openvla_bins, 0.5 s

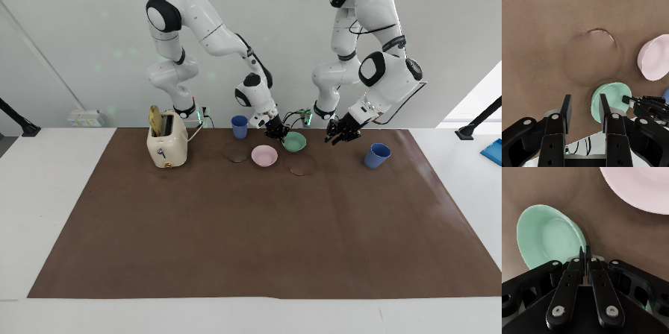R 154 -131 1034, 45 59 67, -87 13 47, 4. L 322 -106 848, -37 48 80, -92 -30 -24, 33. Camera 790, 1 -59 -81

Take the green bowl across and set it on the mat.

134 125 83 128 128 128 0 121 129 137 129 122 144 97
